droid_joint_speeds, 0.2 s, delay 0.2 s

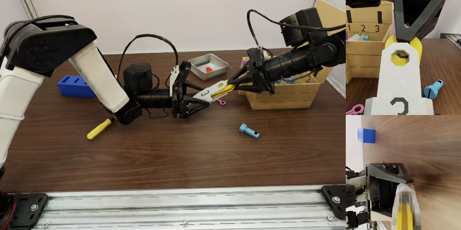R joints 27 81 40 0 -39 52, 273 -146 129, 25 82 -52, 2 -54 -84, 12. L joints -47 135 62 70 43 2, 279 -68 79, 0 -100 -4, -100 0 1, 55. Camera -215 10 454, 75 1 -66, -1 -100 -3

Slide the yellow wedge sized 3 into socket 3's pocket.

[0.00, 0.02, 0.00, 0.01, 0.00, 0.00, 0.69, 0.00, 0.00, 0.00, 0.00, 0.00, 0.00, 0.84]
